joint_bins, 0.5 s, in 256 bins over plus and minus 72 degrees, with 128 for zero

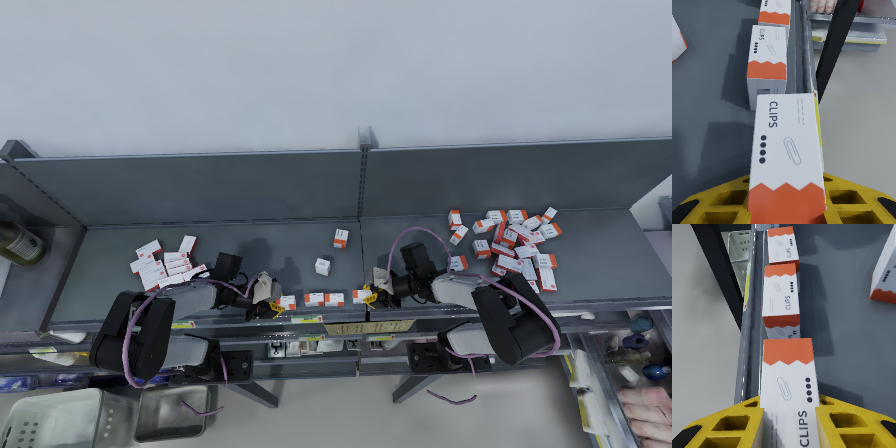R joints 22 76 17 1 -51 -50, 163 -105 40, 1 85 -53, 100 -2 -2, 19. L joints -14 76 18 -14 55 62, 150 132 32, -3 -84 -55, -100 -3 9, 19. Camera -178 -18 953, 54 -1 -84, -4 -100 -1

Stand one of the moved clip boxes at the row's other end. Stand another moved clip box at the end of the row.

128 129 129 127 127 127 0 128 129 129 127 128 129 0
